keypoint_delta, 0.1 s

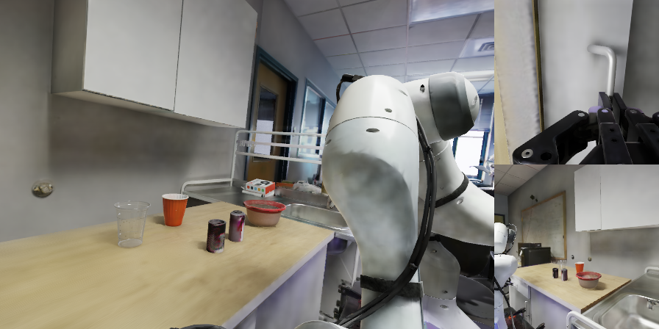R -86 402 248, -67 56 48, 46 83 -33, 9. Camera 464, 1 6 100, 100 -9 0

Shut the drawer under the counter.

R481500516503503497494489503
